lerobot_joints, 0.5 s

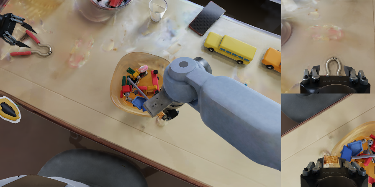R joints -127 -40 77 112 12 -2 -59, 360 -199 111, -8 7 -99, 65 76 0, 39. L joints 136 37 -67 -65 -53 -18 55, 525 343 83, 7 -49 -87, -100 0 -8, 63. Camera 205 -155 869, 26 4 -96, 24 -97 2
{"right_j1.pos": -126.8, "right_j2.pos": -39.8, "right_j3.pos": 77.0, "right_j4.pos": 111.8, "right_j5.pos": 12.0, "right_j6.pos": -1.9, "right_j7.pos": -59.4, "right_grip.pos": 38, "left_j1.pos": 135.7, "left_j2.pos": 36.9, "left_j3.pos": -66.7, "left_j4.pos": -65.3, "left_j5.pos": -52.7, "left_j6.pos": -18.1, "left_j7.pos": 54.6, "left_grip.pos": 61}

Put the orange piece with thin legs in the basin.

{"right_j1.pos": -126.8, "right_j2.pos": -39.8, "right_j3.pos": 77.0, "right_j4.pos": 111.8, "right_j5.pos": 12.0, "right_j6.pos": -1.9, "right_j7.pos": -59.4, "right_grip.pos": 23, "left_j1.pos": 138.1, "left_j2.pos": 41.9, "left_j3.pos": -65.9, "left_j4.pos": -55.8, "left_j5.pos": -52.6, "left_j6.pos": -20.6, "left_j7.pos": 62.7, "left_grip.pos": 62}
